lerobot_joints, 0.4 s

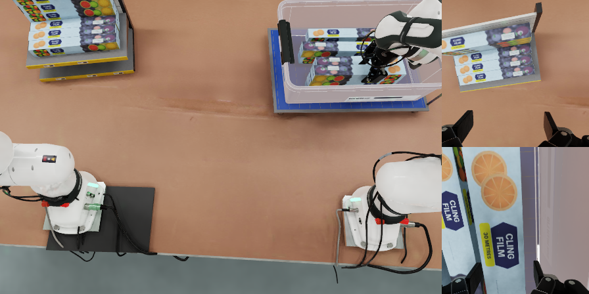R joints -4 -3 4 -143 19 138 74, 459 -487 160, -2 20 -98, -100 -4 1, 69. L joints 2 -5 -8 -90 2 88 -4, 532 495 518, 5 3 -100, 0 -100 -3, 89. Camera -196 -1 1142, 33 1 -94, 5 -100 0
{"right_j1.pos": -4.4, "right_j2.pos": -3.2, "right_j3.pos": 4.5, "right_j4.pos": -142.9, "right_j5.pos": 18.8, "right_j6.pos": 138.0, "right_j7.pos": 74.0, "right_grip.pos": 77, "left_j1.pos": 2.1, "left_j2.pos": -4.8, "left_j3.pos": -7.6, "left_j4.pos": -89.8, "left_j5.pos": 1.9, "left_j6.pos": 87.8, "left_j7.pos": -4.0, "left_grip.pos": 100}

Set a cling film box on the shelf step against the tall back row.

{"right_j1.pos": -4.4, "right_j2.pos": -3.1, "right_j3.pos": 4.5, "right_j4.pos": -142.7, "right_j5.pos": 18.7, "right_j6.pos": 137.9, "right_j7.pos": 72.7, "right_grip.pos": 32, "left_j1.pos": 2.1, "left_j2.pos": -4.8, "left_j3.pos": -7.6, "left_j4.pos": -89.8, "left_j5.pos": 1.9, "left_j6.pos": 87.8, "left_j7.pos": -4.0, "left_grip.pos": 100}
